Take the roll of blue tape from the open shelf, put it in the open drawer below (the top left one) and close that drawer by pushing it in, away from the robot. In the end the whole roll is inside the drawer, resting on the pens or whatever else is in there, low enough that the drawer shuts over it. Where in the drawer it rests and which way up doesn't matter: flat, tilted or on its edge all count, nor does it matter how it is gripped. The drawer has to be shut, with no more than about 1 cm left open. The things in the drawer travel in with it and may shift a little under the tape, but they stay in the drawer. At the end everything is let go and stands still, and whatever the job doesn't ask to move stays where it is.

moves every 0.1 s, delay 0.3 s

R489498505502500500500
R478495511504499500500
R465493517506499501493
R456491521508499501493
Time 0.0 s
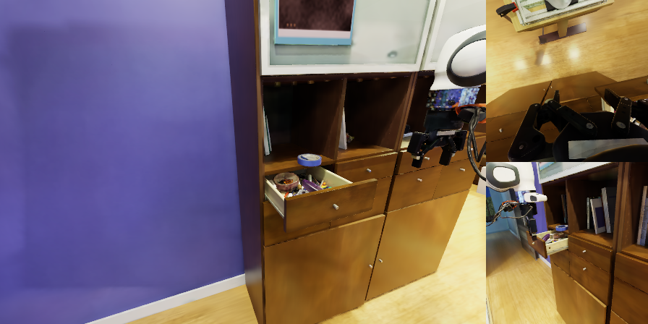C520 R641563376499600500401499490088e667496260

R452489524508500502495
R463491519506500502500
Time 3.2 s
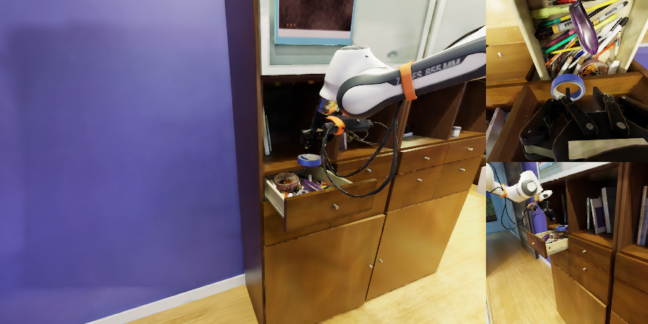C520 R567558421491590543402500479050e649494300

R488498512503501500500
R487498512503500500500
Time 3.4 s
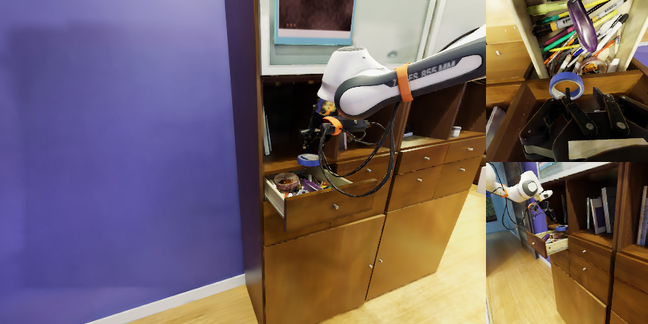C520 R566558422491590543402500479050e649495301

R489498510
R491497508
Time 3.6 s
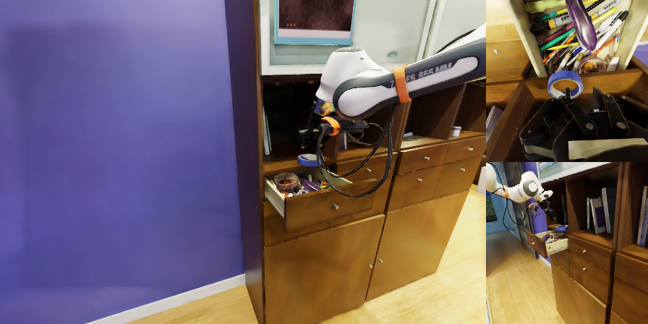C520 R565558423491589544402500480050e648495303

R494497507
R495496506
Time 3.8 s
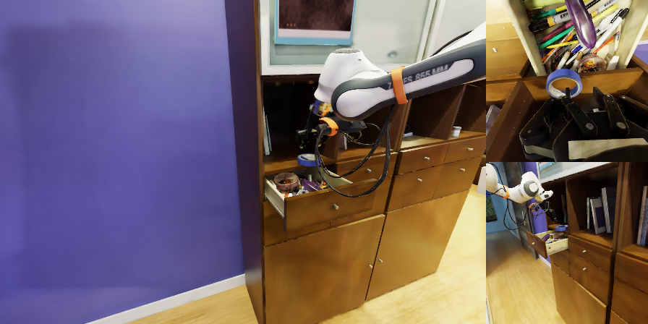C520 R564558423491589544402500479050e648495304

R495496505
R495496505
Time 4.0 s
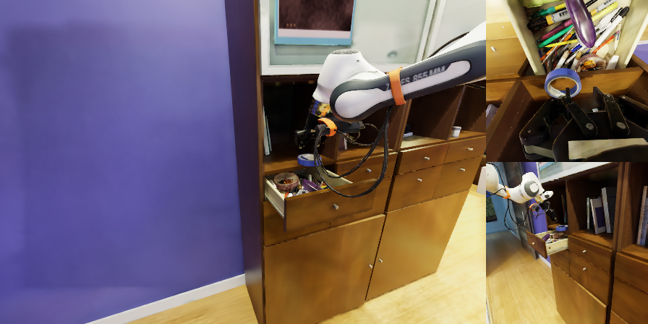C520 R564558424491589544402500479050e647495304

R495497504
R497499503
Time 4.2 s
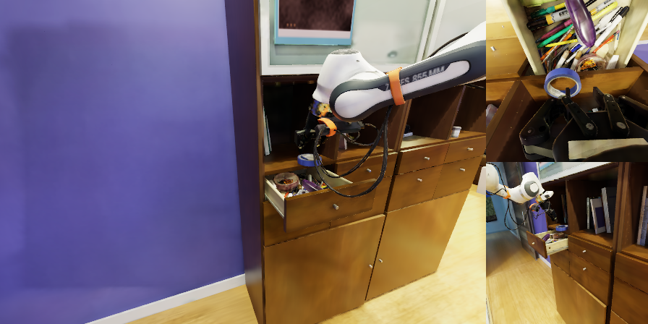C520 R564558424491589545402500479050e647496304

R498500502
hold
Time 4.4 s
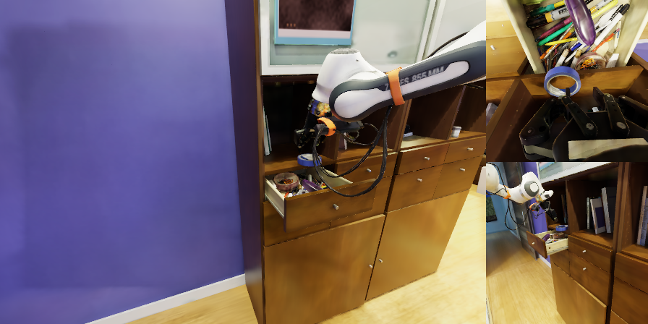C520 R563557425491588546402500479050e647496305

hold
hold
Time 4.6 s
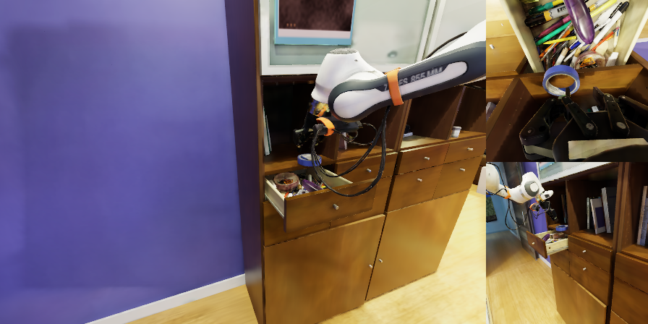C520 R562557425491588546402500479050e647496305

hold
hold
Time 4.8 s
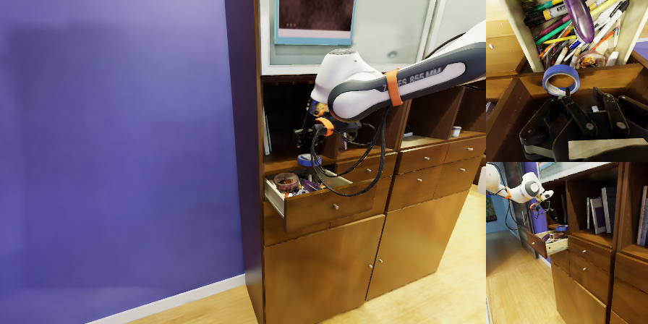C520 R562557425491588546402500480050e647496305

R500508505
R499516511
R499517511
R499520512
R500519512
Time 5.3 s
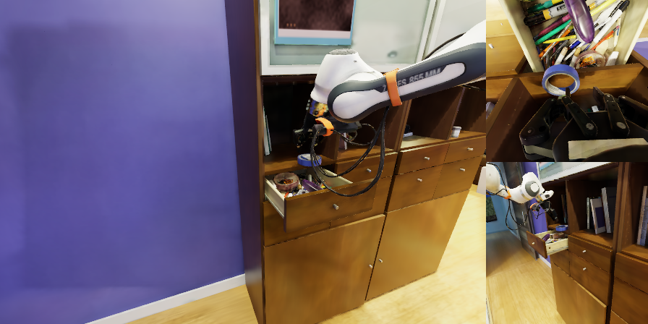C520 R562558426491588546402500479050e647496306

R501517512
R502514511
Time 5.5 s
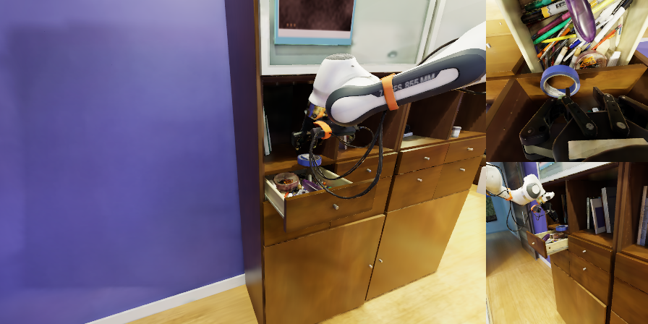C520 R561562428491588546402500479050e646497308

R503510509
R503508507
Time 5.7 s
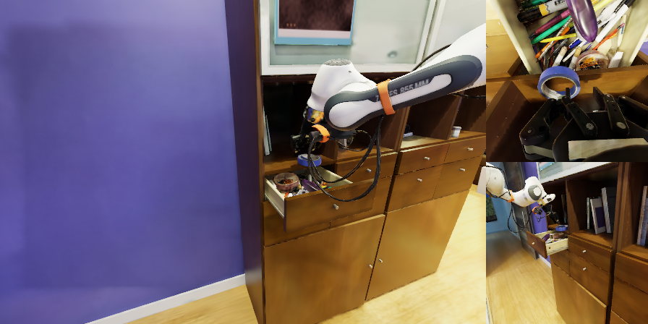C520 R561565429491588546402500479050e645497310

R503507507
R503507506
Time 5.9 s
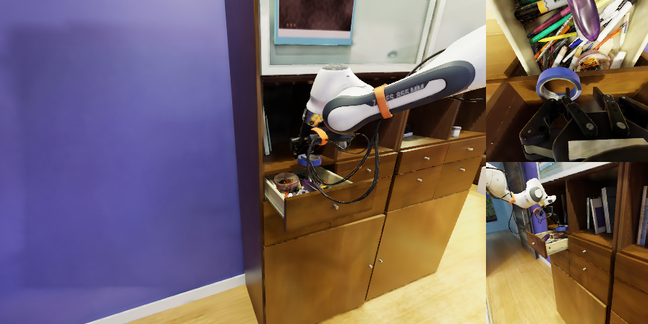C520 R560567430490588546402500479050e645498311

R503508506
R503509506
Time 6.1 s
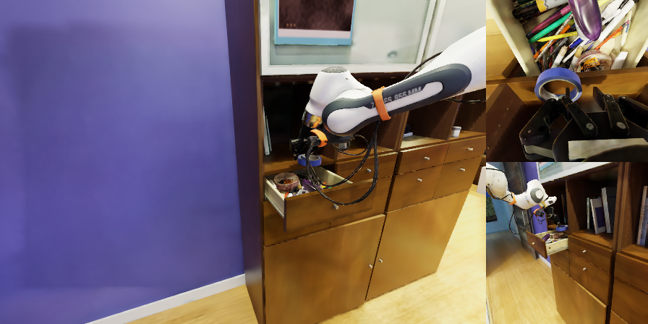C520 R560568430490588546402500479050e645498312

R503507505
R503504504
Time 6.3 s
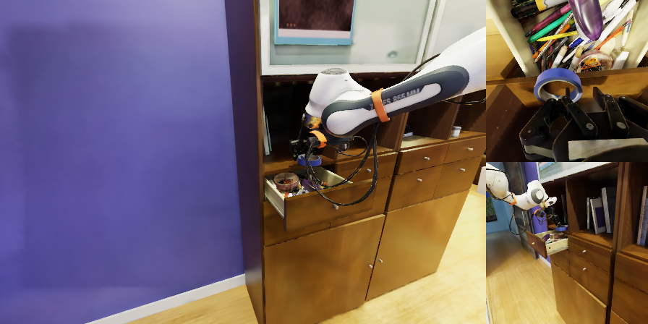C520 R560569431490588546402500479050e645499312

R504502503
R504500503
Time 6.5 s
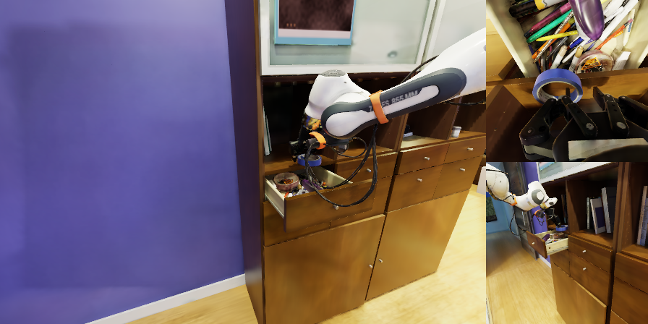C520 R560570431490588546402500479050e644499313

R504500503
R504500503
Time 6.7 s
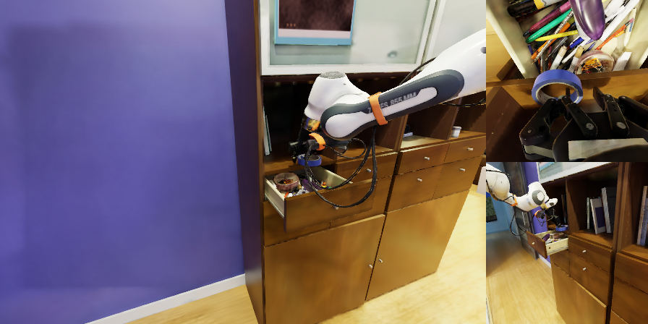C520 R560571431490588546402500479050e644499313

R504500502
R503500501
hold
